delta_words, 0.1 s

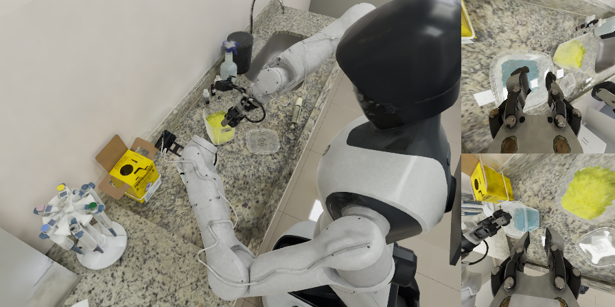R -17 786 725, -64 76 -3, 52 46 72, 30. L -135 833 625, -18 75 63, 51 -47 71, 31. Camera 996, 0 80 60, 100 0 0

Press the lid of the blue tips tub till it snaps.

R right 2 up 1 tipaway 0 open 1 L right 3 up 12 tipaway 0 close 1
